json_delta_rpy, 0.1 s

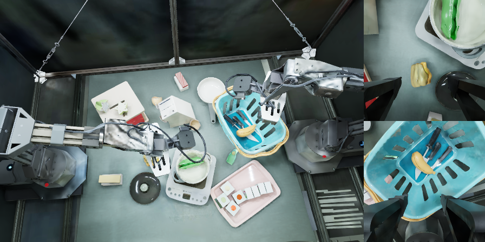R 80 -251 203, 1 0 -100, 94 -35 1, 44. L -5 91 135, 11 -6 -99, -98 -18 -10, 62. Camera -202 22 878, 38 -2 -93, -9 -100 -2

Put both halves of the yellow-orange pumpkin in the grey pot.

{"left": {"position": {"x": 2.3, "y": 6.6, "z": -10.3}, "rotation": {"roll": 0.6, "pitch": 1.0, "yaw": 1.2}, "grip": 1.00}}
